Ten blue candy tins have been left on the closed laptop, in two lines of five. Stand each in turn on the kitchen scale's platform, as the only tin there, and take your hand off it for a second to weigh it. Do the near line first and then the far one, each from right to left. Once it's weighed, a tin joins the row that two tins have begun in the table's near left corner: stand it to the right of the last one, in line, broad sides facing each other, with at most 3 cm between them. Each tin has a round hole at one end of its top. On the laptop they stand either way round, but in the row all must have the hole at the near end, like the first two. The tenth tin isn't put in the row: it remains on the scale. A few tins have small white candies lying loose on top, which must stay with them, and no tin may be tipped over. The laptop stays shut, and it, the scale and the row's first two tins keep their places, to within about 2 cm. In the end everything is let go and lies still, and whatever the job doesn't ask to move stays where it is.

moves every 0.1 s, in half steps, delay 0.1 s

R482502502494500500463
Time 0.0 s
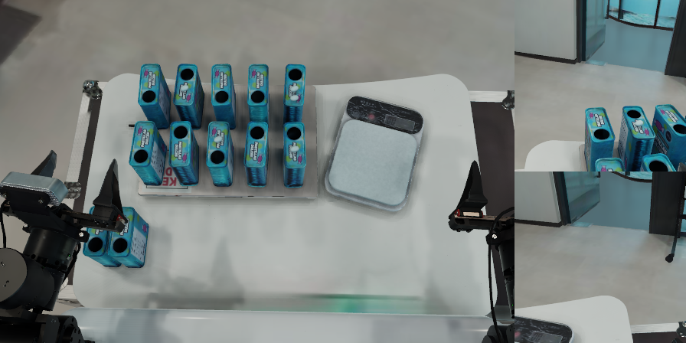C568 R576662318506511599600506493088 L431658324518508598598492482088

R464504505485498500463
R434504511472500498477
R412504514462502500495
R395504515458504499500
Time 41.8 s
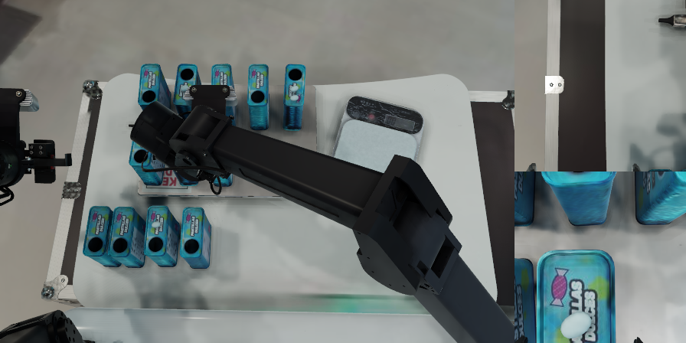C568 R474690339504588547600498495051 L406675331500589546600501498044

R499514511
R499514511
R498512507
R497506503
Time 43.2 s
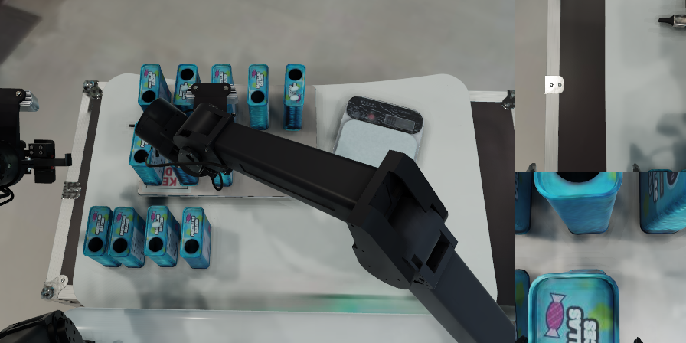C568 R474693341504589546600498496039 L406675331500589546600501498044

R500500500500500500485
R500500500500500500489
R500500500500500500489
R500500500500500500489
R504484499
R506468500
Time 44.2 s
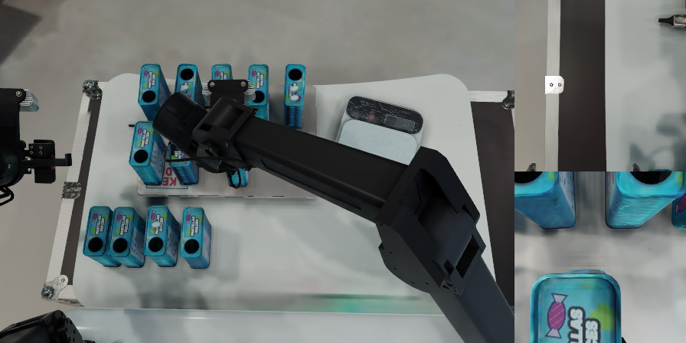C568 R487688340505589544600497496035 L406675331500589546600501498044

R631480508505498503490
R626482508506496504490
R625482508506496504490
R625484508505496503490
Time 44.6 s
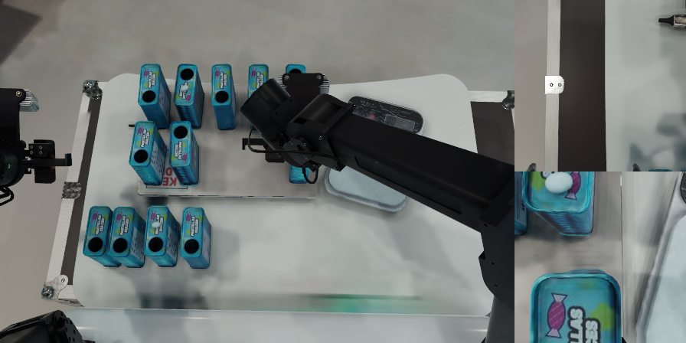C568 R511686340504590544600498495035 L406675331500589546600501498044

R620488507505496503490
R618490506504496501490
R584498507504494501490
R552504506504494501490
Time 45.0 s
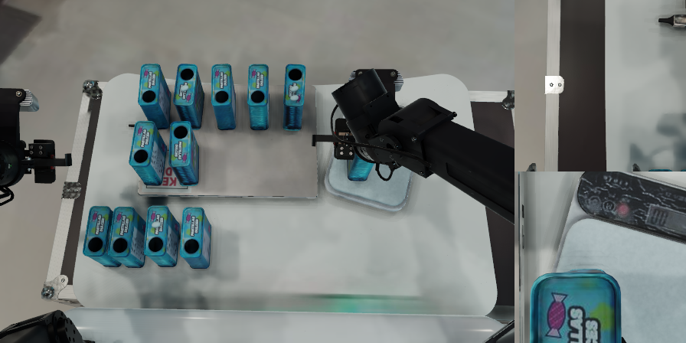C568 R536685340504589545600498495035 L406675331500589546600501498044

R516510505503494503490
R502512506
R496512506
R497516505
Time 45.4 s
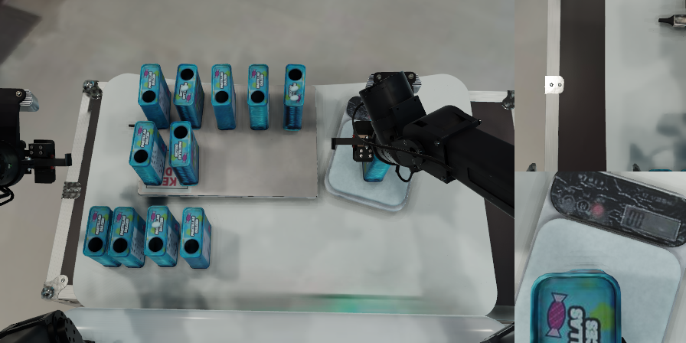C568 R540688340502589545600499497035 L406675331500589546600501498044

R497518505
R497518505
R497510505
R499506503
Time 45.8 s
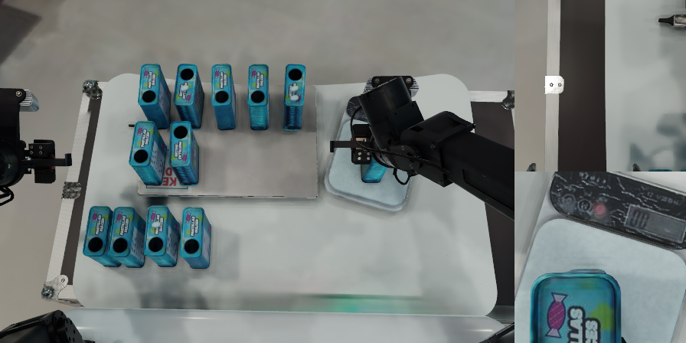C568 R540690341502589546600499498035 L406675331500589546600501498044

R500506500
R500506500
R500506500
R500506500
R499506498
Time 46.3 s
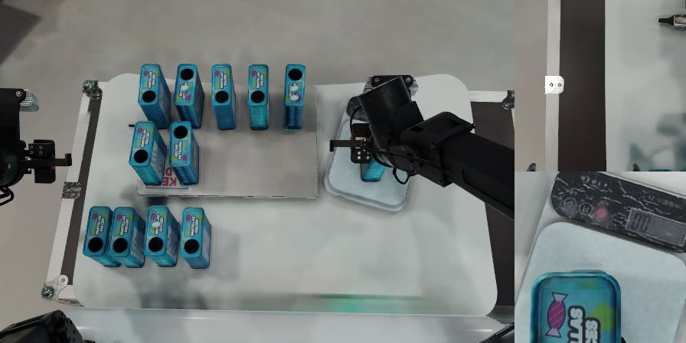C568 R540690341502588547600500498035 L406675331500589546600501498044

R501504497
R501504496
R501504496
R501504496498500501540
R501504496498500501540
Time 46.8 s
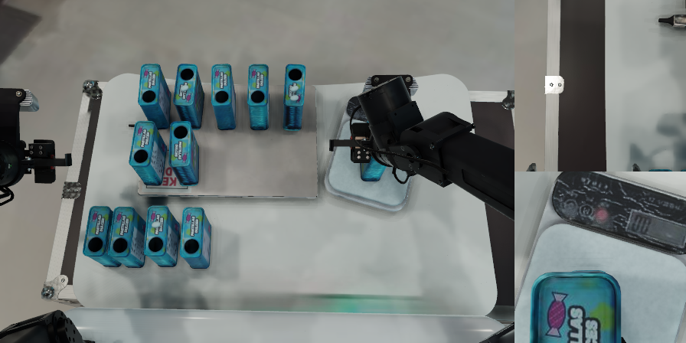C568 R540691341501588547600500498040 L406675331500589546600501498044

R499500498500500500540
R498496501500500500521
R501496502500500500507
R501498502
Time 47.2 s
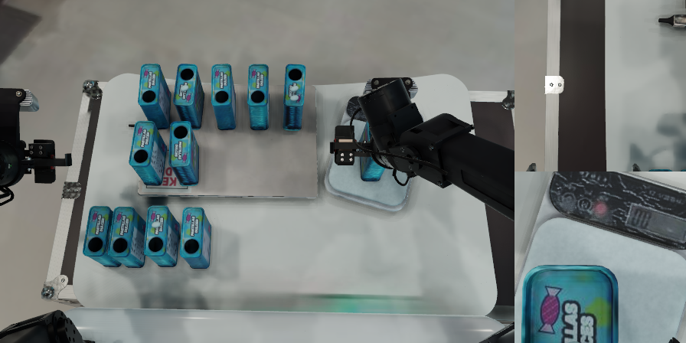C568 R540691341502589546600499498085 L406675331500589546600501498044

R499498503
hold
hold
hold
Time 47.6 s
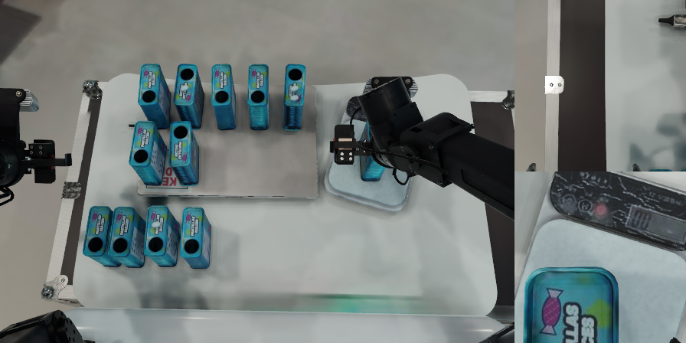C568 R540691341502589546600499498086 L406675331500589546600501498044

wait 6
R500500500500500500460
R500500500500500500460
R500500500500500500460
R500500500500500500471
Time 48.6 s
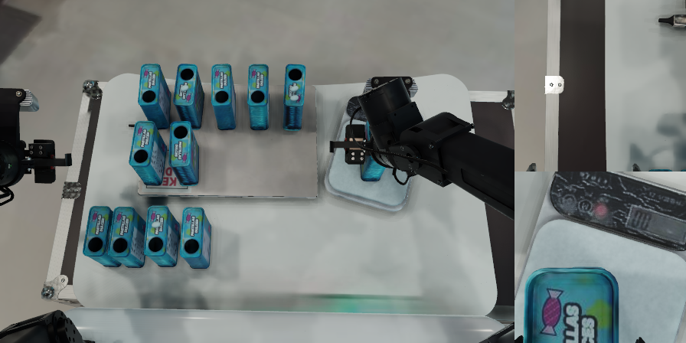C568 R540691341502589546600499498046 L406675331500589546600501498044

R500500500500500500483
R500500500500500500489
R500500500500500500489
R500500500500500500489
R497484499
R494470496
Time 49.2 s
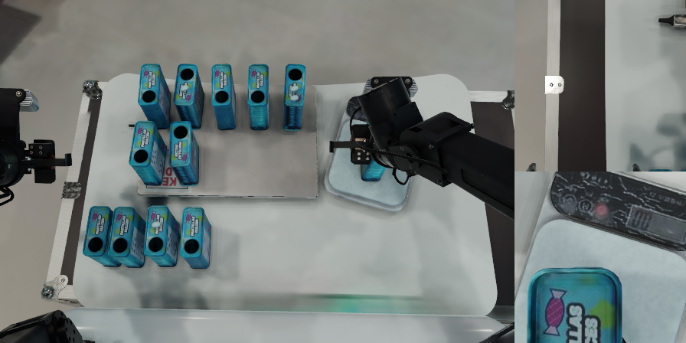C568 R540691341502589546600499498035 L406675331500589546600501498044

R467464481
R440466469
R408478450
R395486441504506499490
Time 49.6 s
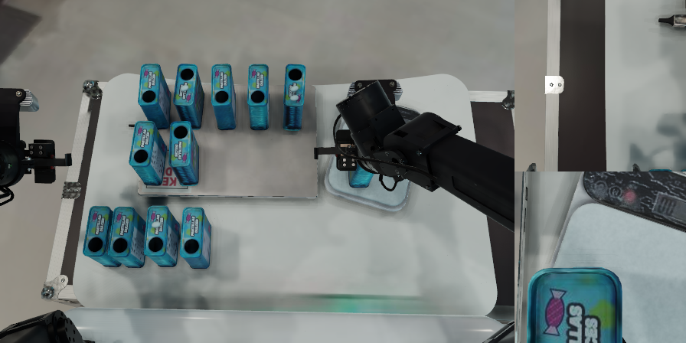C568 R531686335501589545600499500035 L406675331500589546600501498044

R387492438504506499490
R391496436504508499490
R391496436504508501490
R391496436504508501490
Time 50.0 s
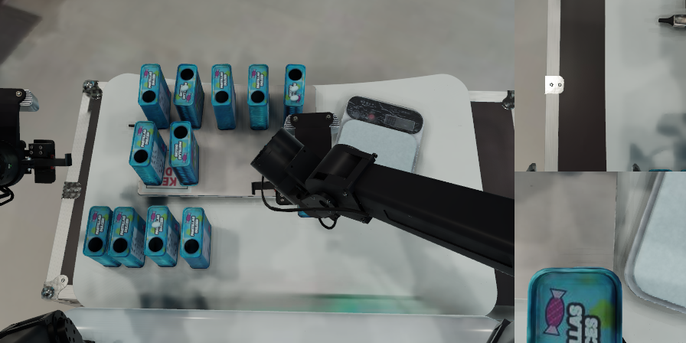C568 R505686320501589545600499501035 L406675331500589546600501498044

R392500438504508501490
R392504440506508498490
R415516452506506498490
R435526462506506498490
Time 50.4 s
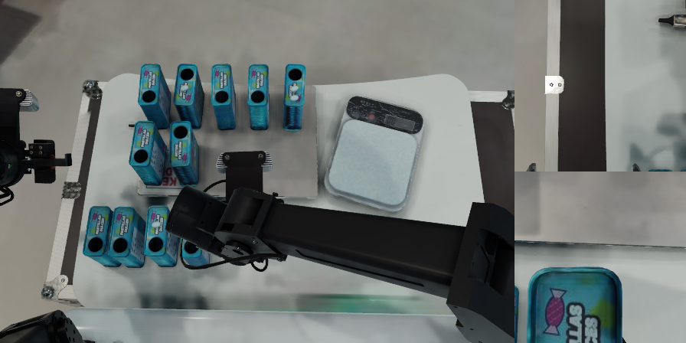C568 R484688309501589545600499501035 L406675331500589546600501498044

R470536486506506498490
R492544501506504498490
R501534510506504500490
R501524510506502500490
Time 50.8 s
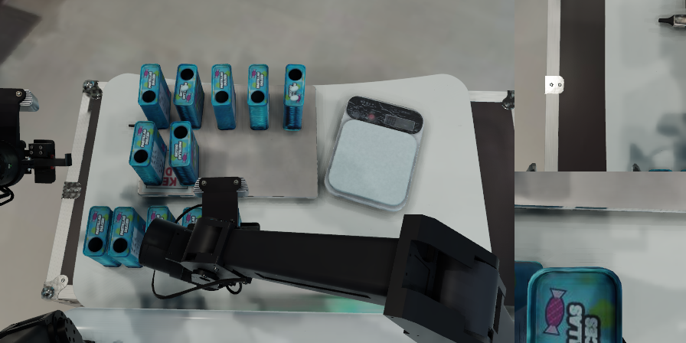C568 R478696304502590544600498499035 L406675331500589546600501498044

R501514510507502502490
R501514510506502500490
R503508510506502498490
R506506504
